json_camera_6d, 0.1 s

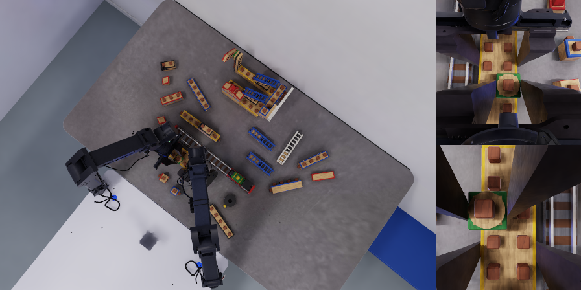R -120 76 1503, -26 -9 96, 61 -78 10, 63. L -166 57 1461, 41 42 81, -61 79 -11, 30. Camera 1526, -1 -13 -99
{"right": {"position": [-0.120, 0.076, 1.503], "rotation": [-0.744, -0.616, -0.260, 0.614, -0.783, 0.096], "gripper": 0.063}, "left": {"position": [-0.166, 0.057, 1.461], "rotation": [0.682, 0.449, -0.578, -0.608, 0.786, -0.107], "gripper": 0.030}}

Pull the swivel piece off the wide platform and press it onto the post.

{"right": {"position": [-0.122, 0.075, 1.502], "rotation": [-0.747, -0.608, -0.268, 0.607, -0.789, 0.099], "gripper": 0.076}, "left": {"position": [-0.166, 0.057, 1.461], "rotation": [0.682, 0.449, -0.578, -0.608, 0.786, -0.107], "gripper": 0.000}}
